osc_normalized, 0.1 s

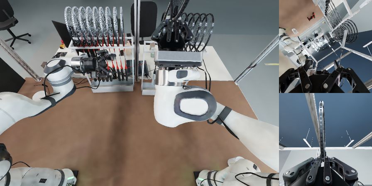R 424 -99 959, 74 -3 67, -3 -100 0, 10. L 517 123 667, 3 -100 6, 83 6 55, 88. Camera 6 8 1116, 58 -2 -81, 1 -100 3

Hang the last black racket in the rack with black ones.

[0.000, 0.000, 0.000, 0.001, 0.006, 0.000, 1.00, -0.001, -0.002, 0.000, 0.000, 0.000, 0.000, -1.00]
